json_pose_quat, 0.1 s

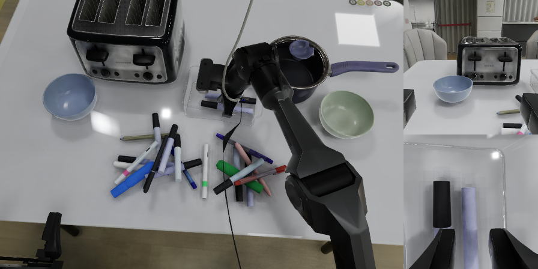R 531 -57 47, 27 22 -94, 96 -14 24, 25. L 181 284 193, 100 -3 4, -2 -100 -5, 88. Camera 111 -14 692, 42 1 -91, 3 -100 0
{"right": {"position": [0.531, -0.057, 0.047], "rotation": [0.007, 0.734, 0.655, 0.178], "gripper": 0.025}, "left": {"position": [0.181, 0.284, 0.193], "rotation": [0.008, -0.694, 0.026, -0.720], "gripper": 0.088}}

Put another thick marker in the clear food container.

{"right": {"position": [0.533, -0.053, 0.048], "rotation": [0.000, 0.733, 0.653, 0.188], "gripper": 0.026}}
